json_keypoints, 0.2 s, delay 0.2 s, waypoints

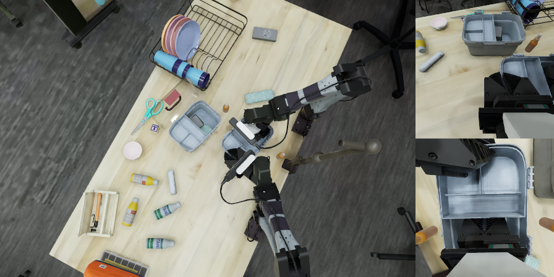R 191 -26 23, 14 45 -88, 94 -34 -2, 0. L 241 81 92, 82 -26 -51, -31 -95 -1, 4. Camera 239 257 1244, 9 -16 -98, -90 -45 -1
{"right": {"points": [174.2, -80.5, 128.7, 181.8, -23.0, 23.2, 200.6, -29.7, 22.8]}, "left": {"points": [143.3, 112.6, 153.2, 237.6, 69.3, 91.7, 245.2, 92.3, 92.0]}}

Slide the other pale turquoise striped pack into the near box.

{"right": {"points": [173.6, -80.0, 125.6, 194.8, -21.8, 22.4, 213.2, -29.5, 23.8]}, "left": {"points": [143.7, 112.5, 153.8, 238.5, 70.7, 92.5, 244.9, 89.6, 92.8]}}
